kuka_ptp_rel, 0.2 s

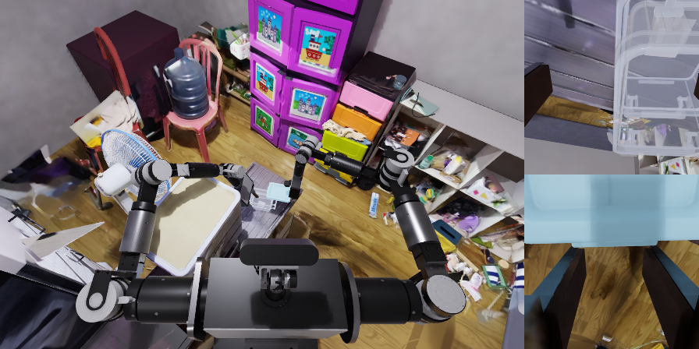R joints -2 92 -7 -57 91 83 -18, 533 -129 168, 0 0 -100, 97 -23 0, 29. L joints -12 93 49 -70 -162 36 -107, 535 62 75, -9 -46 -88, 98 -19 0, 73. Camera -146 41 1333, 56 -1 -83, 0 -100 1

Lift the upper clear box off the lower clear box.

R: GRIP(0.0)
L: GRIP(32.8)
